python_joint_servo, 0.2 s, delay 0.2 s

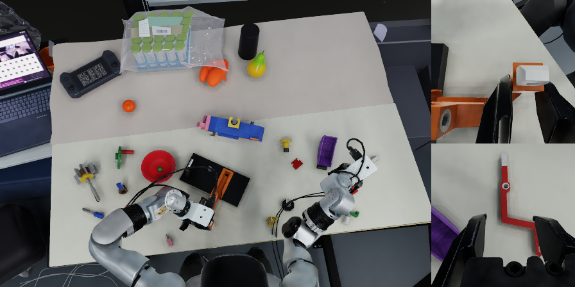R joints -51 -16 -52 -2 18 84 -42, 321 -372 90, 38 -61 -70, -85 -52 -1, 43. L joints -71 71 -87 -15 -35 -2 -52, 184 56 49, -31 -62 -72, -90 44 1, 18. Camera 64 33 1021, 36 0 -93, -1 -100 -1
right.servo_j([-0.894, -0.281, -0.904, -0.037, 0.308, 1.471, -0.734])
right.gripper.move(0.043)
left.servo_j([-1.234, 1.231, -1.519, -0.268, -0.618, -0.030, -0.902])
left.gripper.move(0.018)

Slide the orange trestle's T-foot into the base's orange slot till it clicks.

left.servo_j([-1.238, 1.209, -1.517, -0.253, -0.611, -0.039, -0.903])
left.gripper.move(0.000)
